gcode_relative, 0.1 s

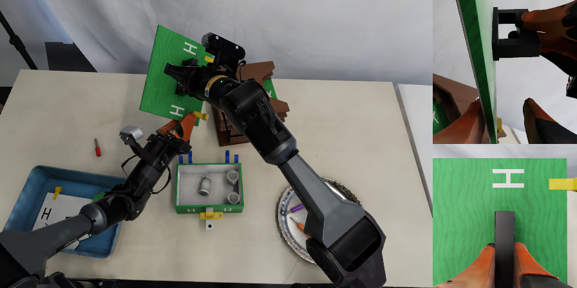R 435 45 372, 70 46 -55, 8 -81 -58, 14. L 368 56 302, 86 -50 14, -44 -57 70, 29. Camera 7 -12 878, 46 -1 -89, 3 -100 2

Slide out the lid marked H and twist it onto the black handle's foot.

T1 G91 G1 X0.0 Y0.0 Z0.0 A0.0 B0.0 C0.0 S0.0
T2 G91 G1 X-2.2 Y0.2 Z-0.6 A0.0 B0.0 C0.0 S30.2
